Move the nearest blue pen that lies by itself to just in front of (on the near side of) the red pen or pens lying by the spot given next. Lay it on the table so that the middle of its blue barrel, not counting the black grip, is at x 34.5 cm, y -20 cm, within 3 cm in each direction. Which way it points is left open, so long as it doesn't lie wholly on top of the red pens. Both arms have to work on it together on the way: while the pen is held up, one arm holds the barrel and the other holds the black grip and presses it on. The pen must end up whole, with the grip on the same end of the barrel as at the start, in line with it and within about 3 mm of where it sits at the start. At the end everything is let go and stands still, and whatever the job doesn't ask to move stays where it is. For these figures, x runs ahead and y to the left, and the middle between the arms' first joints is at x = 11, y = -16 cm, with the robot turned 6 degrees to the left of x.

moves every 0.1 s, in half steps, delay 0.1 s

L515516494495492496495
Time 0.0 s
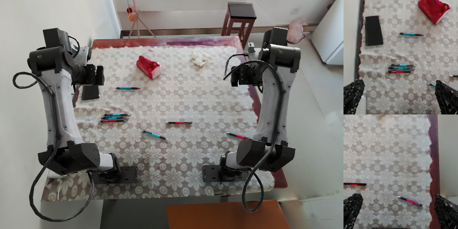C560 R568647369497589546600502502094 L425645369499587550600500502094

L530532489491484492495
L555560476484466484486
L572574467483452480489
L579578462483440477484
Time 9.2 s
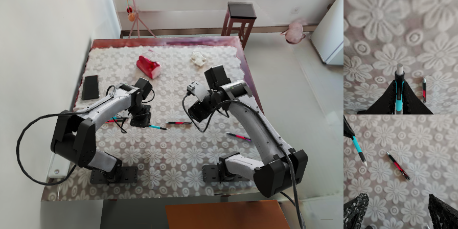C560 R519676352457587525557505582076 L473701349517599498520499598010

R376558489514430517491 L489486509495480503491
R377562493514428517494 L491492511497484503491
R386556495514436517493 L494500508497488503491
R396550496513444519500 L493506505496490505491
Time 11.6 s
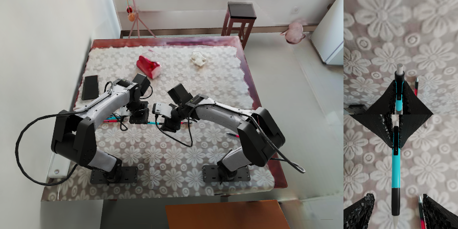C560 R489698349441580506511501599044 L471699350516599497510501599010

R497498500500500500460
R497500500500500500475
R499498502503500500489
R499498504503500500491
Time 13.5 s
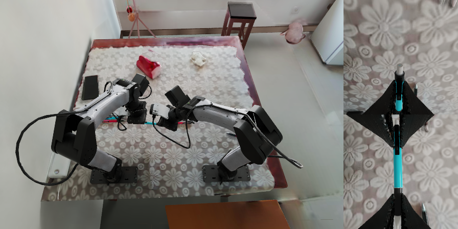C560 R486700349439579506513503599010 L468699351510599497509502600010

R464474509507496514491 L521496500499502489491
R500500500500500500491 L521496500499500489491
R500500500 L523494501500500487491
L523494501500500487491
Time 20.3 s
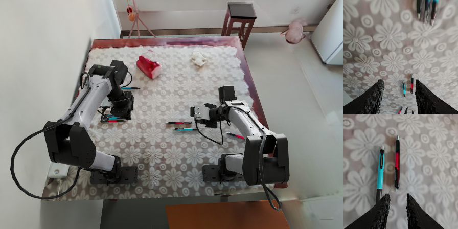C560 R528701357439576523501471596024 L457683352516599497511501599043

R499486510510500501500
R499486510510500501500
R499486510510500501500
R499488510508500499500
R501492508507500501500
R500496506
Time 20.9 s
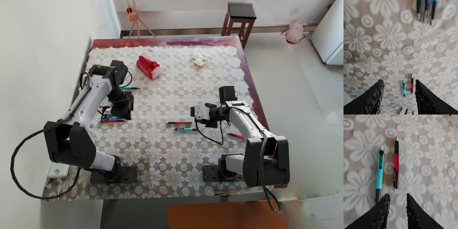C560 R528700357439575525501469595024 L457683352516599497511501599043

R500496506
R499498504
R499498504
R499498504
R499498504
R499498504
R499498504
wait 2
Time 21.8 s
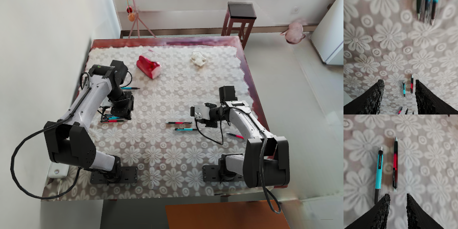C560 R528700357439575525501468595024 L457683352516599497511501599043

hold
hold
hold
hold
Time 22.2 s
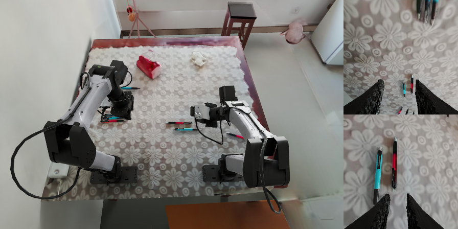C560 R528700358439575526501468595024 L457683352516599497511501599043

hold
hold
hold
hold
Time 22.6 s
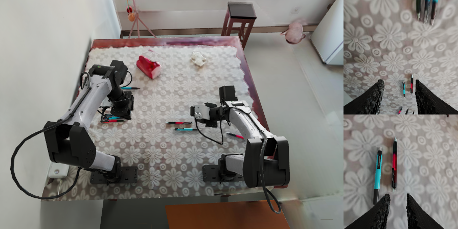C560 R528700358439575526501468595024 L457683352516599497511501599043

hold
hold
hold
hold
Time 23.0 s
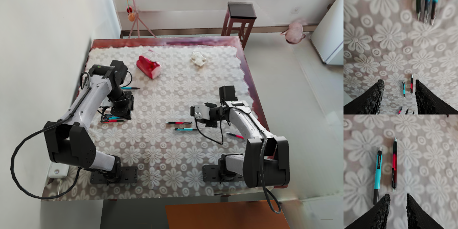C560 R528700358439575526501468595024 L457683352516599497511501599043

hold
hold
hold
hold
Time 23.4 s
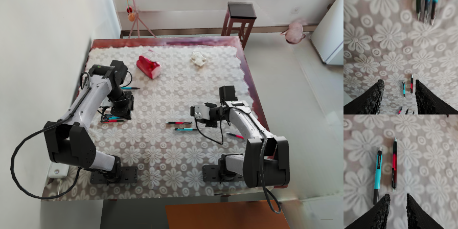C560 R528700358439575526501468595024 L457683352516599497511501599043

done
